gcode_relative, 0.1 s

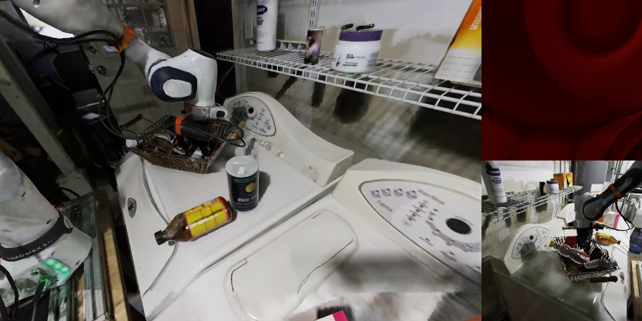R 446 25 29, -20 12 -97, 63 -74 -22, 57. Camera 277 -535 440, 43 67 -61, 82 -57 -4

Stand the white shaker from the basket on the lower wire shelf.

G91 G1 X0.0 Y0.0 Z0.0 A0.0 B0.0 C0.0 S17.2
